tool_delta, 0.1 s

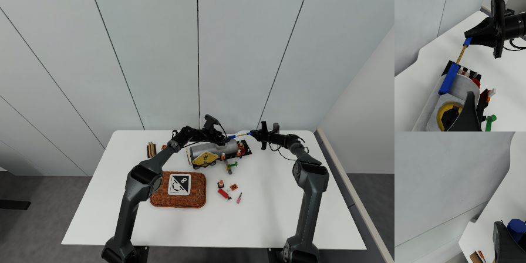R 305 818 653, -60 46 65, 12 86 -50, 13. L 118 716 551, 80 50 33, 53 -33 -78, 61. Camera 955, -1 77 63, 100 2 0

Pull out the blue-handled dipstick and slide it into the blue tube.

R496499503500500500487 L500500500500500500499
